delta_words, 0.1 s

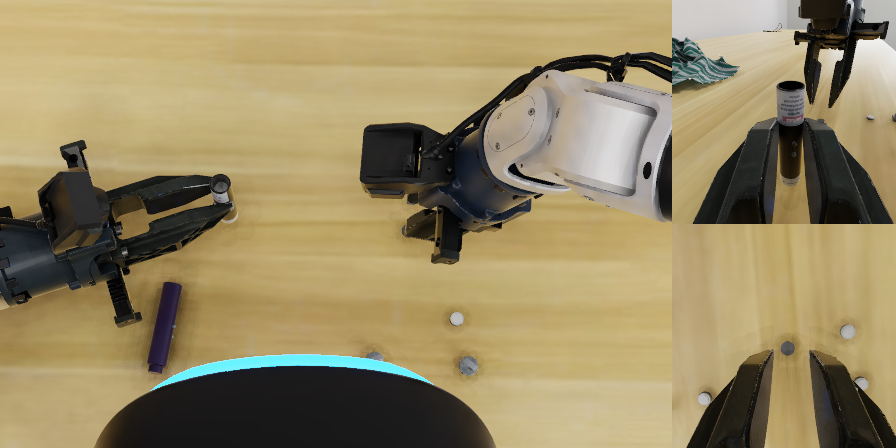R 63 808 259, -38 93 3, 9 1 100, 19. L -66 773 257, 95 -1 32, 32 -1 -95, 11. Camera 842, 1 95 30, 100 -1 0

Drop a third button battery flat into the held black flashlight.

R right 1 down 2 near 3 tipnear 1 open 1 L right 0 tipaway 0 close 11
